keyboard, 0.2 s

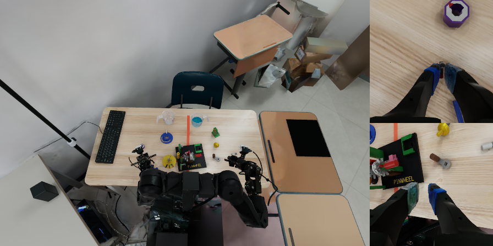R 279 1058 379, -32 75 58, 91 41 -3, 10. L -261 1242 454, -27 77 57, 90 -1 43, 6. Camera 1268, 2 87 50, 100 -2 0

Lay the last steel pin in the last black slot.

R> x1 L> d14 r24 s7 i1 e5 x6
